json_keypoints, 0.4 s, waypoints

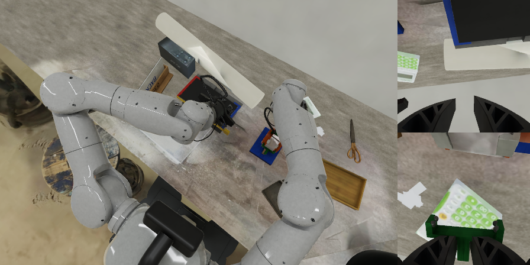R 644 -121 143, 39 -22 -89, -3 97 -25, 10. L 476 101 250, 73 -9 -67, 16 99 5, 27. Camera 119 -26 954, 28 20 -94, 57 -82 0
{"right": {"points": [597.7, -94.2, 250.8, 644.7, -135.6, 147.3, 643.8, -106.2, 139.6]}, "left": {"points": [388.1, 110.9, 330.3, 479.9, 123.6, 250.7, 472.6, 77.7, 248.4]}}

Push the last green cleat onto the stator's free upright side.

{"right": {"points": [596.9, -104.1, 223.1, 619.8, -132.6, 108.4, 620.3, -112.8, 105.3]}, "left": {"points": [388.1, 111.1, 330.2, 479.9, 123.7, 250.6, 472.6, 77.9, 248.4]}}
